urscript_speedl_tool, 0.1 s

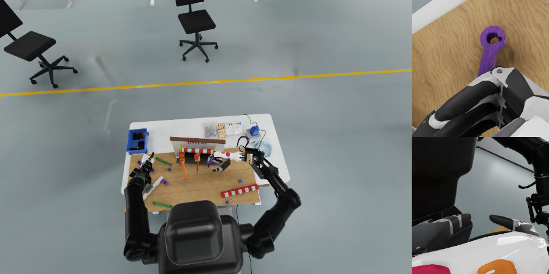R 25 921 325, -67 23 -71, -74 -25 62, 23, tips -25 121 188, -26 166 195, -32 130 140, -50 131 137, -69 135 136. L -422 1277 461, -38 91 -16, 28 28 92, 15, tips 24 128 188, 26 166 193, 33 132 138, 50 134 137, 68 137 134. Camera 1314, 0 87 49, 100 0 0

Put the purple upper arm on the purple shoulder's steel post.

speedl(in_tool([0.000, 0.000, 0.000, 0.00, 0.00, 0.00]), a=5) # right
rq_move(184) # right
set_thumb([0.000, 0.000, 0.000]) # right
set_index([0.000, 0.000, 0.000]) # right
set_middle([0.000, 0.000, 0.000]) # right
set_ring([0.000, 0.000, 0.000]) # right
set_little([0.000, 0.000, 0.000]) # right
speedl(in_tool([0.018, -0.022, -0.050, 0.00, 0.00, 0.00]), a=5) # left
rq_move(255) # left
set_thumb([0.000, 0.000, 0.000]) # left
set_index([0.000, 0.000, 0.000]) # left
set_middle([0.000, 0.000, 0.000]) # left
set_ring([0.000, 0.000, 0.000]) # left
set_little([0.000, 0.000, 0.000]) # left
